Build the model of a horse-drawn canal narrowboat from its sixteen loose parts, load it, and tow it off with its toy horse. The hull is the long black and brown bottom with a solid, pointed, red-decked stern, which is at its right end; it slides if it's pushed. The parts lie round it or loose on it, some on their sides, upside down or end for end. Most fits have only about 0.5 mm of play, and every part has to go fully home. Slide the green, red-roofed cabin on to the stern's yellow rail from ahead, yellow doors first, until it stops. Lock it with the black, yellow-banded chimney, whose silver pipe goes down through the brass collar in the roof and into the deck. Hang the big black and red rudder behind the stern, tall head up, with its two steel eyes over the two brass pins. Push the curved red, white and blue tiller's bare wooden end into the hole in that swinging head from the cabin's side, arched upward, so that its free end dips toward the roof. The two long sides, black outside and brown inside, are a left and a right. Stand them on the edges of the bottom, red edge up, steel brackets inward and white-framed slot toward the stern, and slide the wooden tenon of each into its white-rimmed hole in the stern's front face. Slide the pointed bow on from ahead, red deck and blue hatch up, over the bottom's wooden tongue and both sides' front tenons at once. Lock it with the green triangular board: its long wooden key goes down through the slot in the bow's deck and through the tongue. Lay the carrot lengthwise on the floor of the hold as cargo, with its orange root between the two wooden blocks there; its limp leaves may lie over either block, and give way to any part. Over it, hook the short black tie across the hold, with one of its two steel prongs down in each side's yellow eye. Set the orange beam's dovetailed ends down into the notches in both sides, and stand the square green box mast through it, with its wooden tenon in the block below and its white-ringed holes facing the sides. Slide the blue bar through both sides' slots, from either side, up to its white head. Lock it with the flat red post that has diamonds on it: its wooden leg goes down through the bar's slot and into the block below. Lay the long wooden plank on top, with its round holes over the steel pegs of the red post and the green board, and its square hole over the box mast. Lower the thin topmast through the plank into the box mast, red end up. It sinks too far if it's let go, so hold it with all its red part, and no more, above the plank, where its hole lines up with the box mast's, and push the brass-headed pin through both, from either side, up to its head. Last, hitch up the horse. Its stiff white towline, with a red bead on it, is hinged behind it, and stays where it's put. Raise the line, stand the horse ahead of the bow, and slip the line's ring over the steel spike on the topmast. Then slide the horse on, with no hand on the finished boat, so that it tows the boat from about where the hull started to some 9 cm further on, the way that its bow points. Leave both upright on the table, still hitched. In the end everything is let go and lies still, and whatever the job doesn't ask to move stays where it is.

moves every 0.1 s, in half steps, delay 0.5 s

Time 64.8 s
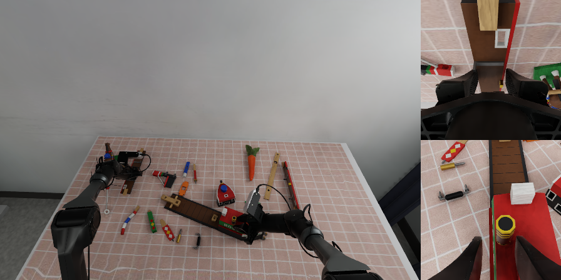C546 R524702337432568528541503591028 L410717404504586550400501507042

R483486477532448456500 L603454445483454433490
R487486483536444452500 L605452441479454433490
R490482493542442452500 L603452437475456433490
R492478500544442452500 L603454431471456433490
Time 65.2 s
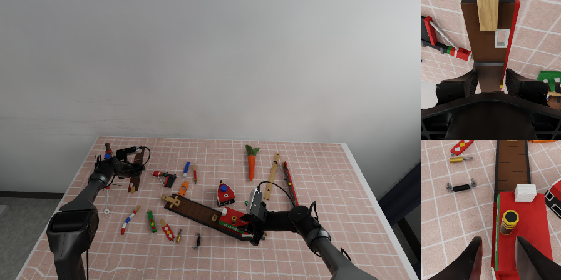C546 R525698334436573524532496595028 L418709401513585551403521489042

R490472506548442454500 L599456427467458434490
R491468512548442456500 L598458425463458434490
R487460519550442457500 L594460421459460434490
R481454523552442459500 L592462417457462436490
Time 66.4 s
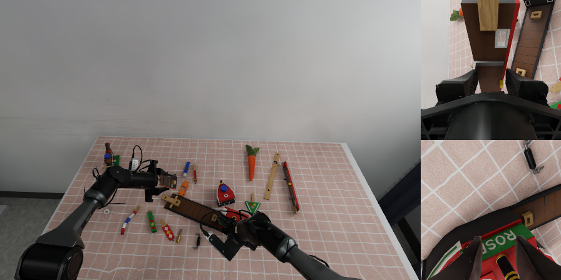C546 R516699327481593532421467552028 L462682369560569541495554416043

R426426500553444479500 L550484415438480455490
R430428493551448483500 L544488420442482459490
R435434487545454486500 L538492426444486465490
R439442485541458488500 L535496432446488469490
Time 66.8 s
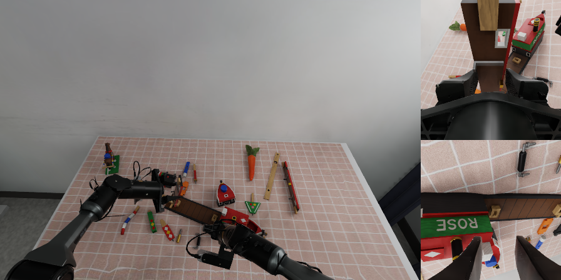C546 R507694328484585550403476510028 L472677356572560534524524406043

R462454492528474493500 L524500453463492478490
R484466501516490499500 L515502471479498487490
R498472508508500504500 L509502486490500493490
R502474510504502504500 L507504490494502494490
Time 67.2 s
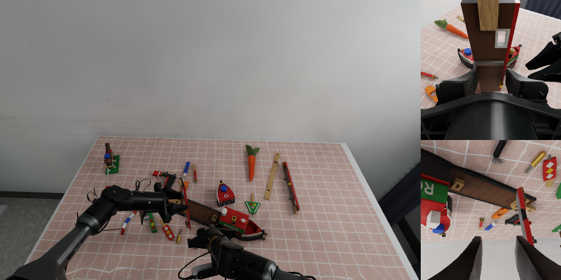C546 R495686326474573564405492471028 L479673343581552527538488409043

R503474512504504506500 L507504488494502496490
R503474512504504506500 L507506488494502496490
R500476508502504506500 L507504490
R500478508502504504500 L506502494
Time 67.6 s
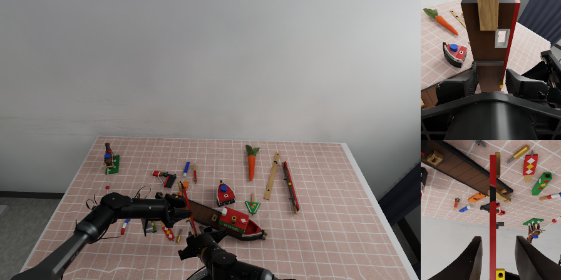C546 R488683323467566568411502455028 L482672337585548524541469414043

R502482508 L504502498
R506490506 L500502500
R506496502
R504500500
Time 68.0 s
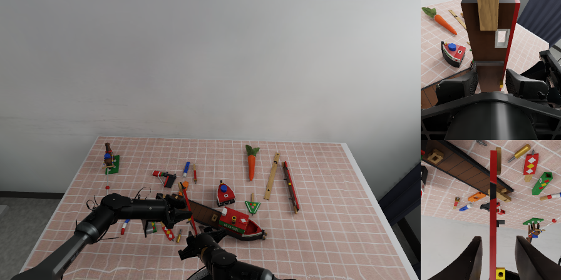C546 R488683323467565568411503454028 L482673337585547523541467415043

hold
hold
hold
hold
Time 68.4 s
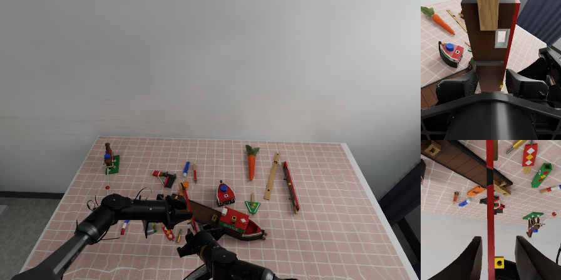C546 R487680324466564569411501455028 L483672336586546522540466415043

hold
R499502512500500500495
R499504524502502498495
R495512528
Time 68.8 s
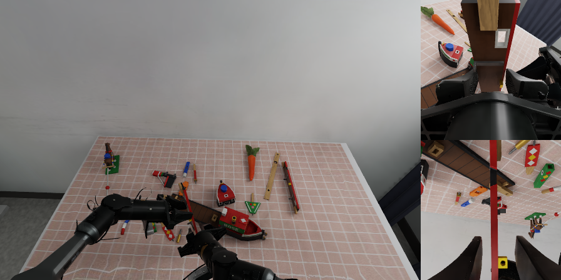C546 R488680324467564569410502456028 L483672336586546522540466415043

R487520525
R487520519
R485516517
R487514515
R487516515
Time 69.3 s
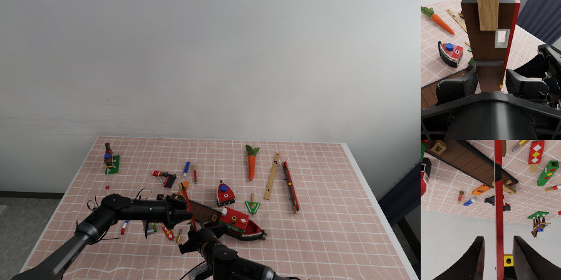C546 R489680327469564570409502458024 L483672336586546522540466415043

R487514513
R487514513
R487512513
R488510509
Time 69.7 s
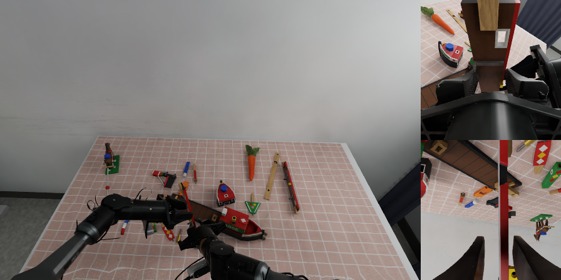C546 R488683329470565570409503458024 L483672336586546522540466415043

R492506506
R492504502
R492504502
R492504502
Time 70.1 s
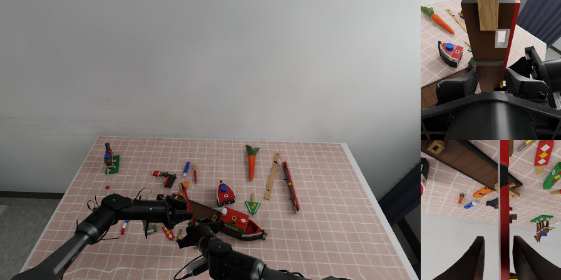C546 R487684331470565570409503458024 L483673336586546522540466415043

R492506502
R494504500
R498502500
R500502500500500500477
R500502500500500500477
R500502500500500500491
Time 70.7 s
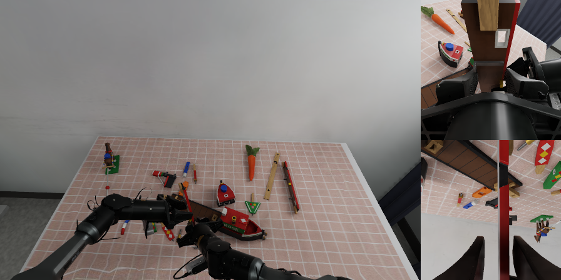C546 R486685332469564570409503458024 L483673336586546522540466415043

R502502500500500500494
R502502500500500500494
R502502500500500500494
hold
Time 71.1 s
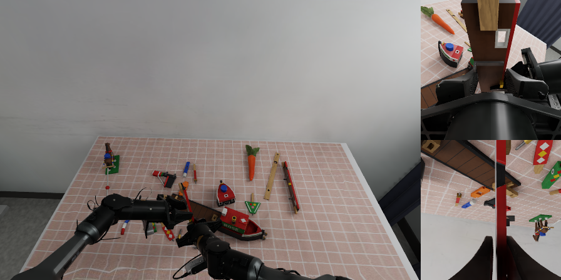C546 R486685332468564570410502457008 L483673336586546522540466415043

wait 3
L502498500500500500514
L502498500500500500513
L480490497500500500510
L458482492
R498494500 L445480489506500506500
R498496500 L443480485510502509500
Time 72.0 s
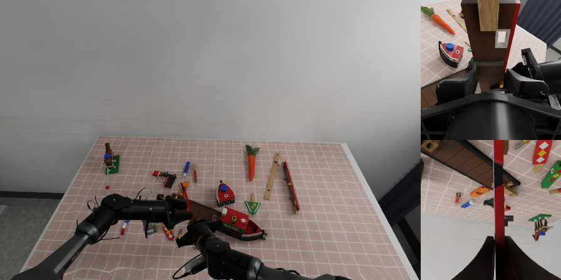C546 R485685332468564570410502457007 L483673336586546522540466415043

R498496500 L449496486523508519500
R498496500 L451510490533512528500
R498496500 L450522494546516538500
R498496500 L446526497552518543500
